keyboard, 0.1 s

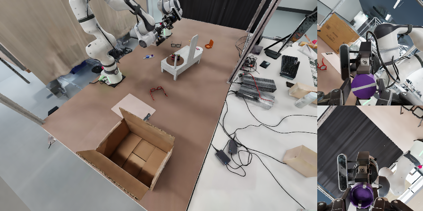R 38 514 1267, 49 0 87, -62 70 35, 40. L 45 512 1281, -49 0 -87, -61 -71 34, 48. Camera 864, -1 81 58, 100 2 0

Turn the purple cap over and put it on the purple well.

R> x40 L> r1 x41
